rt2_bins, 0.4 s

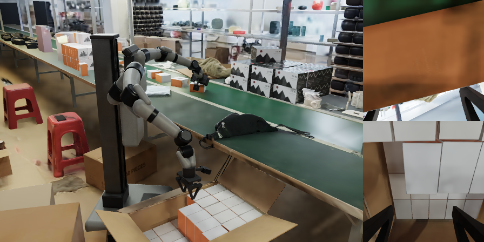R 353 -483 313, -1 -2 -100, 63 -77 1, 68. L 333 731 522, -4 77 -64, -96 15 24, 89. Camera 455 -1688 1092, -10 93 -34, 99 11 0

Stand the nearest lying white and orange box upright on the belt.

0 128 128 128 128 128 128 62 126 128 119 128 128 128 2
